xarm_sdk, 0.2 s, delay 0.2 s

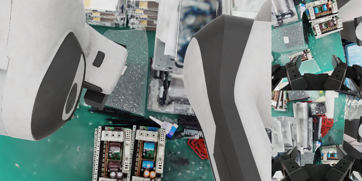R 338 -157 321, 0 -1 -100, -100 2 0, 85. L 308 130 285, -2 2 -100, -96 26 3, 67. Camera 118 8 874, 33 3 -94, 9 -100 0
right.set_servo_cartesian([338.3, -156.6, 320.7, -179.9, -0.4, -91.0])
right.set_gripper_position(849)
left.set_servo_cartesian([308.1, 129.5, 285.2, 178.5, 0.5, -105.2])
left.set_gripper_position(668)

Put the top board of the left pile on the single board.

left.set_servo_cartesian([286.8, 106.2, 249.5, 178.6, 0.4, -122.5])
left.set_gripper_position(670)
